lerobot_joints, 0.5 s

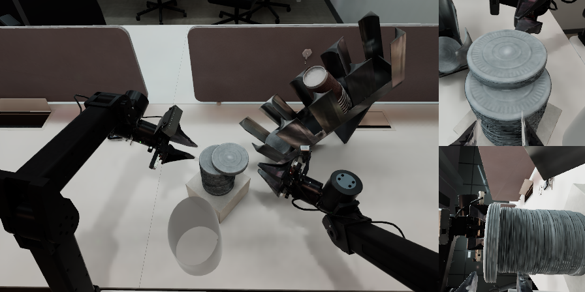R joints 13 75 26 49 -45 84, 311 -102 206, 51 86 -3, 5 -6 -100, 30. L joints -10 111 102 -74 65 84, 354 81 226, -13 -90 -41, -99 14 0, 35. Camera -16 -3 733, 61 2 -80, 1 -100 -1
{"right_j1.pos": 12.9, "right_j2.pos": 74.7, "right_j3.pos": 26.3, "right_j4.pos": 48.5, "right_j5.pos": -45.5, "right_j6.pos": 84.0, "right_grip.pos": 35, "left_j1.pos": -10.4, "left_j2.pos": 110.6, "left_j3.pos": 102.1, "left_j4.pos": -73.8, "left_j5.pos": 64.9, "left_j6.pos": 84.2, "left_grip.pos": 39}

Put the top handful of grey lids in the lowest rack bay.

{"right_j1.pos": 14.1, "right_j2.pos": 75.0, "right_j3.pos": 26.3, "right_j4.pos": 51.5, "right_j5.pos": -47.3, "right_j6.pos": 89.8, "right_grip.pos": 35, "left_j1.pos": -10.4, "left_j2.pos": 110.6, "left_j3.pos": 102.1, "left_j4.pos": -73.8, "left_j5.pos": 64.9, "left_j6.pos": 84.2, "left_grip.pos": 38}
